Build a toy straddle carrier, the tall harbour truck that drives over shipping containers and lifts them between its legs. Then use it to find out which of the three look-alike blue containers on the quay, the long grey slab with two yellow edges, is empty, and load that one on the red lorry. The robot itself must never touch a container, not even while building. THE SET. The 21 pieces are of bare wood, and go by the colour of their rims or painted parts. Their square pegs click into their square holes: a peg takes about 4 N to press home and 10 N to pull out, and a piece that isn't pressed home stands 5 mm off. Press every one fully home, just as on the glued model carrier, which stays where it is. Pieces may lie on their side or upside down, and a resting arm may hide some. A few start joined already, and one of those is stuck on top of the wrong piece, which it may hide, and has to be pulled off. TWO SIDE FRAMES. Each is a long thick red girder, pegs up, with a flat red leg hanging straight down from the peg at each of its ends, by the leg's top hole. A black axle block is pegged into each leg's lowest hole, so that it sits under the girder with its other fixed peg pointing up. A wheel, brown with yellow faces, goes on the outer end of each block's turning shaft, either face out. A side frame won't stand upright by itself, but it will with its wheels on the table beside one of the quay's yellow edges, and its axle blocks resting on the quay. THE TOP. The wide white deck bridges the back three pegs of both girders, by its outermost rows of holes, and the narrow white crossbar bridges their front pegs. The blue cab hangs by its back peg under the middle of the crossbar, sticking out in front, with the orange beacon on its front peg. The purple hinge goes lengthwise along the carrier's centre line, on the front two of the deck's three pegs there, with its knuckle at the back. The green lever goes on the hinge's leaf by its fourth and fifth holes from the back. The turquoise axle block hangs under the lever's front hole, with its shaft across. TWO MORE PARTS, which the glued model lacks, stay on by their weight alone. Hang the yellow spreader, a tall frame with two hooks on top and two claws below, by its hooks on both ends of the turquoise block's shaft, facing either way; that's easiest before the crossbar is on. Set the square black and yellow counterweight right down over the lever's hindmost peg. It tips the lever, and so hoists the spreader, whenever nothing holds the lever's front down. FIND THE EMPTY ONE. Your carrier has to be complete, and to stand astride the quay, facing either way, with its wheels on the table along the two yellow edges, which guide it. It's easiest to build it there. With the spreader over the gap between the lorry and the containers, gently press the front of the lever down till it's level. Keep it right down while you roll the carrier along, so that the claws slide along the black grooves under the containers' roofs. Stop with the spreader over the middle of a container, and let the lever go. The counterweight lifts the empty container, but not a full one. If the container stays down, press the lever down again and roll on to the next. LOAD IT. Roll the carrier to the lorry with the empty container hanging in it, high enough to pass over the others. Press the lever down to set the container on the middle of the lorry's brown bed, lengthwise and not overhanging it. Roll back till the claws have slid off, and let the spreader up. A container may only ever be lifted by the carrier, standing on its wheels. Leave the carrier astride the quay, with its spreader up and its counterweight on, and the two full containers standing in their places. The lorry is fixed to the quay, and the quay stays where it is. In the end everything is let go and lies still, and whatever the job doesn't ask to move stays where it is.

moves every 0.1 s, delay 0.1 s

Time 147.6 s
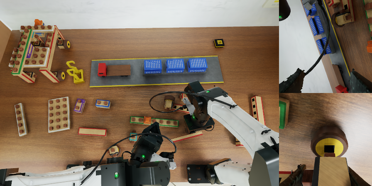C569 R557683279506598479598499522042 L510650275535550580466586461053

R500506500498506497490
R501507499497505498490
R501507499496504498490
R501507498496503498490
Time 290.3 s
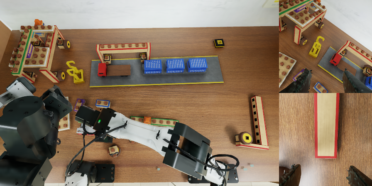C569 R460685276476597500507501600054 L437608294472549582581466548037

R499498501
hold
hold
R498506500
R497512500502500500500
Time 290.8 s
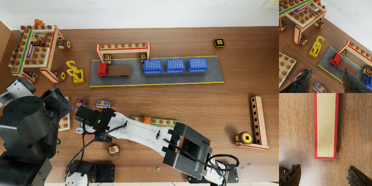C569 R459684277475597501507501600054 L437608294472549582581466548037

R498515500
R502517499
R505520500500500497500
R505521500500500497500
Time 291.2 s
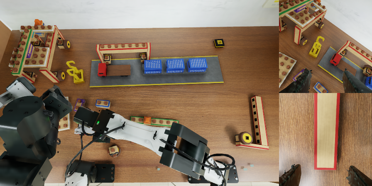C569 R456686277473596502506500600054 L437608294472549582581466548037

R505522500500501497500
R506524499500501496500
R506522499500500496500
R506519499500500496500
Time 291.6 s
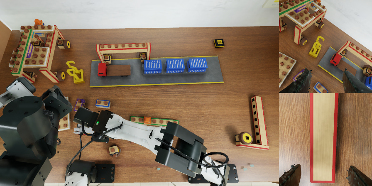C569 R454690278471596502506499600054 L437608294472549582581466548037

R507514499500501497500
R507511499500501497500
R508509498500501497500
R509510498500501496500
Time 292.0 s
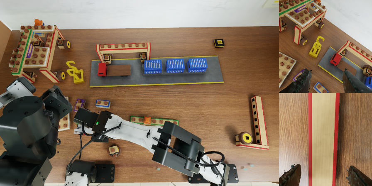C569 R453691278471596502506499600054 L437608294472549582581466548037

R510510498500501496500
R510510499500501496500
R509509499500501496500
R506506500
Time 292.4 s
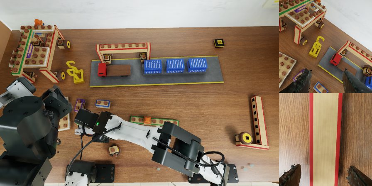C569 R455693277472596502506500600054 L437608294472549582581466548037

R504504500
R503503499
R502502499
R502501499
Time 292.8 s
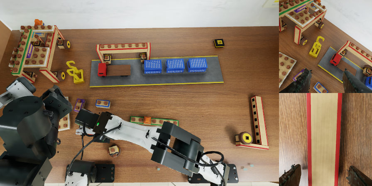C569 R455694277473596503507499600054 L437608294472549582581466548037

hold
hold
R501500500500500500460
R500499500500500500460
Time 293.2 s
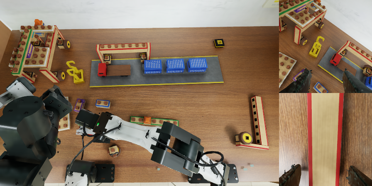C569 R456694277474596502507499600044 L437608294472549582581466548037

R500499500500500500468
R499499500500500501470
R500499500500500500470
R500499500500500500470
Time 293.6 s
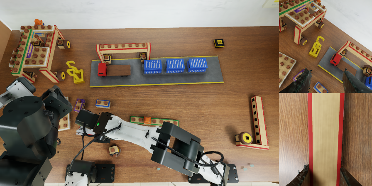C569 R456694277474597502507499600030 L437608294472549582581466548037

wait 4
L506503501496504501500
R500500500 L512506502493509502500
L516508504490512503500
L520511506488516504500
L523513507487518504500
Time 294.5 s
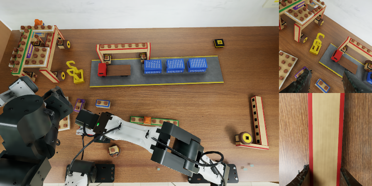C569 R456694277474597502507499600031 L439608294475553581584470546037

L524512506488519503500
L525511505488519503500
L525511505488519502500
L525512505488519502500
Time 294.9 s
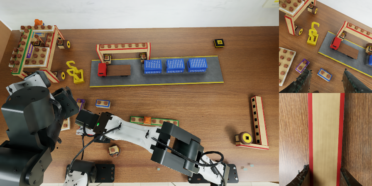C569 R456694277474597502507500600031 L444612295484562577591479536037

L525512505489519502500
L525512504489519501500
L525511503489519501500
R499482500501499501490 L525511503489520501500
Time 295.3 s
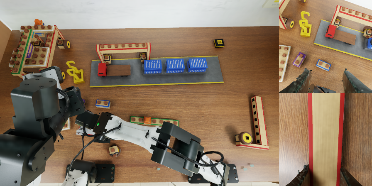C569 R456694277474597502507500600031 L450615296495572570596485522037

R498463499502499502490 L525511503489520500500
R489457495506495507490 L526511502489520500500
R477454493510491514490 L526510502489520499500
R472454492513488522490 L526511501489520499500
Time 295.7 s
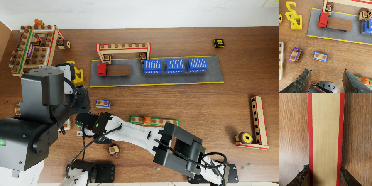C569 R456690275474596504505497600031 L456619298504580560599488508037

R480458492513487525490 L526512501489520499500
R502465500510489527490 L527510500490520498500
R519469507507490528490 L527510500490520497500
R532472509505490528490 L527511501490520496500
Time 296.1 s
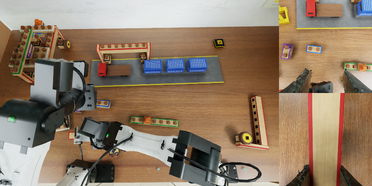C569 R452683273449586510497486599031 L461622298512585550599488495037

R537473515504491527490 L527511500490520496500
R538476513504491526490 L528510500490520495500
R537478509505491525490 L528510500491520495500
R539479508508491525490 L528510501491520494500
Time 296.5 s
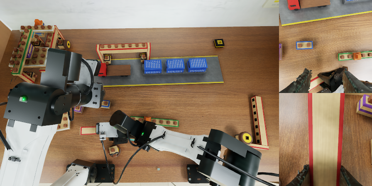C569 R467679279424564512499480598031 L467626300523590537597484479037

R541478509510491525490 L528510500491520493500
R545481512513492524490 L529511500490520493500
R548485514515493523490 L530511499491520492500
R546483518516496519490 L530511499491520491500
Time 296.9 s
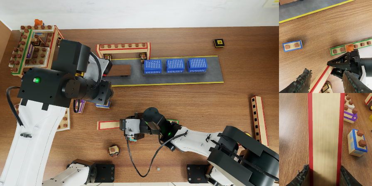C569 R480675285411542518504469595031 L473630301530592526592479467037

R543484521516499515490 L530512499491519491500
R532477527515503511490 L532517499490519490500
R524470533514506508490 L533523497489518490500
R516468534511508506490 L529522496493514491500
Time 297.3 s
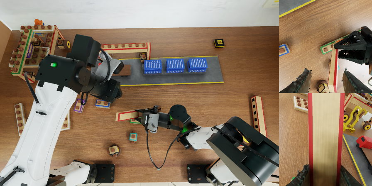C569 R495670295407523529517456588031 L481635302540591510583469454037

R513465536510510506490 L525520494497509493500
R509464534509509505490 L517515494497505495500
R508467534508510504490 L512509495496503496500
R505475526506507503490 L508504496496502496500
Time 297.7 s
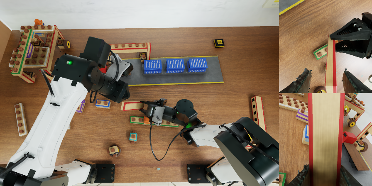C569 R499666303409520537525454585031 L485639303543590508579467448037

R502483518505504503490 L507505495496502497500
R500486513504503503490 L507505495496502497500
R500485512504502503490 L507505496496502497500
R500485512504502503490 L507505496496502497500
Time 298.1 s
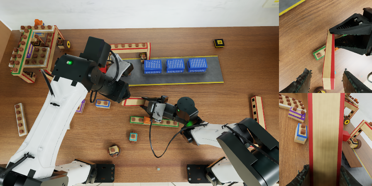C569 R500665305411520540528453584031 L485639303544590508579466448037

R499485511504502503490 L507505496496502497500
R499485511504501503490 L506505496496502498500
R499485511504501503490 L504504497497501499500
R500487509504501502490 L502503497
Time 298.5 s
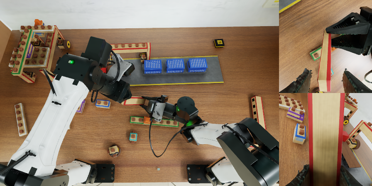C569 R500664306411519541528453583031 L487640302546589506577464448037

R500492505503500502490 L500502498
R500494502 L499502498
R499496501 L499502499
hold
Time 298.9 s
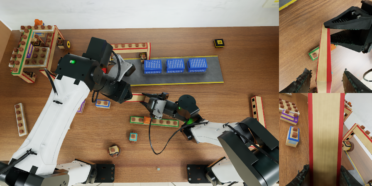C569 R500661308411516543530451582031 L487640302546589504577462448037

hold
hold
hold
hold
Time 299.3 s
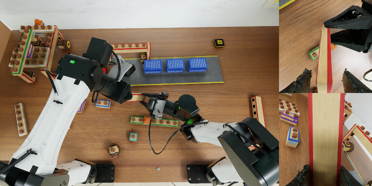C569 R500661308411516542530451582031 L487640302546589504577462448037

L501505502
L503511505499501502500
L505512505
L505512505
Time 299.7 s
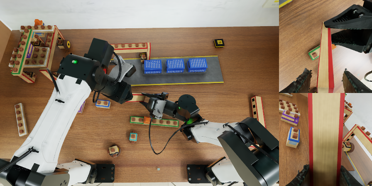C569 R500661308411516542530451582031 L488643302546589502576462448037

L504512504
L505514504
L506515503
L506514503501498501500
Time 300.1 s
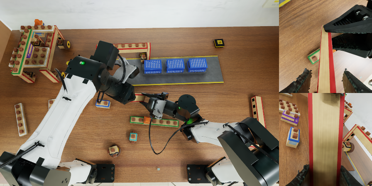C569 R500661308411516542530451582031 L491647303546589502575462446037

L505511504502498501500
L504508504502497501500
L502503504502498501500
L500500503
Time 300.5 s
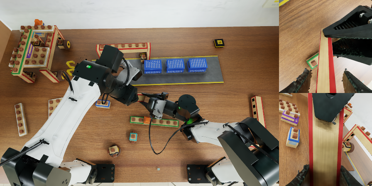C569 R500661308411516542530451582031 L493650303546589503575463446037

L499499503
L499499503
L499499503
L499499503
L499499502
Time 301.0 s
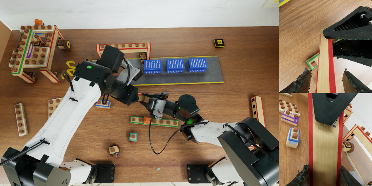C569 R500661308411516542530451582031 L493651303546589503576463446037

L499499501
hold
hold
hold
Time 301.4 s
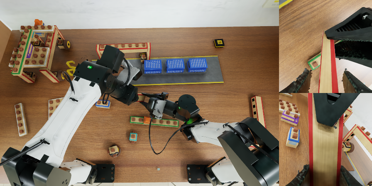C569 R500661308411516542530451582031 L492651304545589504577464447037

hold
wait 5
L500498500500500500462
L500499500500500500462
L500499500500500500485
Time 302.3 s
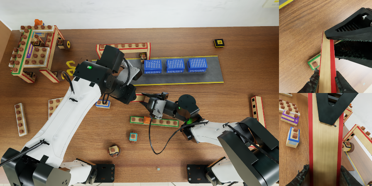C569 R500661308411516542530451582031 L492651304545589505577464447015

L500499500500500500486
L500499501500500500486
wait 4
R500500500500500500508 L500500500
hold
R500500500500500500523
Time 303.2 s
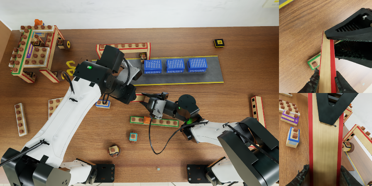C569 R500661308411516542530451582031 L493651304545589505577464448015

R500500500500500500523
R500500500500500500512
hold
hold
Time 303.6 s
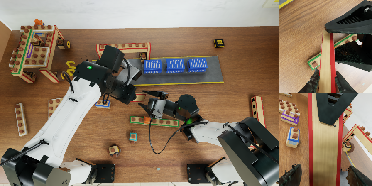C569 R499661308411516542530451582053 L493651304545589505577464448015

hold
R513502492499500499500
R526503484498499499500
R532502471495497497500
R528499461492495496500
R503492457490490495500
